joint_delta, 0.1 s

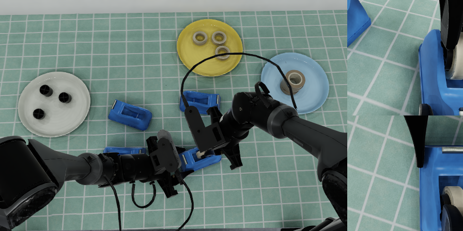R joints 28 97 -48 26 43 -103, 216 -110 58, -11 35 -93, 95 32 0, 11. L joints -50 109 -36 30 -36 -11, 195 -52 22, 26 -76 -60, -95 -32 0, 51. Camera -1 0 858, 35 -3 -93, -3 -100 3

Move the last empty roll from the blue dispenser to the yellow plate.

R496493490492517505492 L500500500500500500493
